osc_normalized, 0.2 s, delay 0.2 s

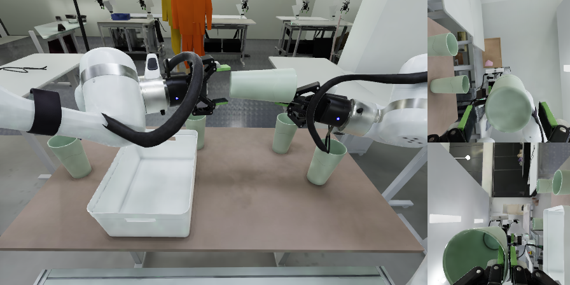R 429 -183 323, 36 93 6, 0 7 -100, 6. L 433 -35 362, 33 -94 0, 0 -1 100, 83. Camera -79 11 576, 78 -2 -63, -1 -100 2

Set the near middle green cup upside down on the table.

[0.000, 0.000, 0.000, 0.000, 0.000, 0.000, 1.00, -0.005, -0.035, 0.002, 0.001, 0.001, -0.007, -0.04]
